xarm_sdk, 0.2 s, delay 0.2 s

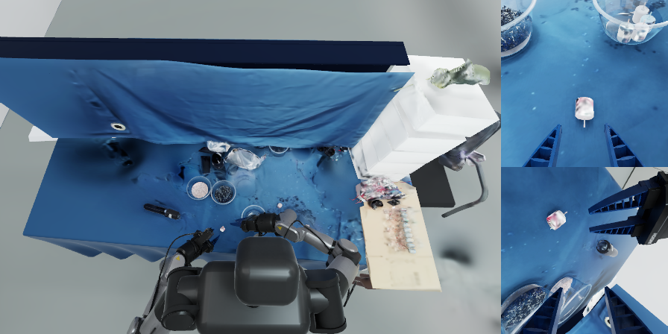R 283 91 137, 7 84 -55, -47 51 72, 39. L 234 196 60, 57 -55 -61, -69 -72 0, 39. Camera 72 7 1363, 38 1 -92, 1 -100 0
right.set_servo_cartesian([283.0, 90.6, 136.7, 127.2, 25.5, -166.9])
right.set_gripper_position(329)
left.set_servo_cartesian([234.5, 196.0, 60.3, 179.9, -52.1, -43.7])
left.set_gripper_position(329)

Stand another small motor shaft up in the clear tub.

right.set_servo_cartesian([310.1, 76.8, 165.0, 106.9, -5.2, -204.2])
right.set_gripper_position(336)
left.set_servo_cartesian([234.6, 195.7, 60.5, 179.9, -52.0, -43.7])
left.set_gripper_position(334)
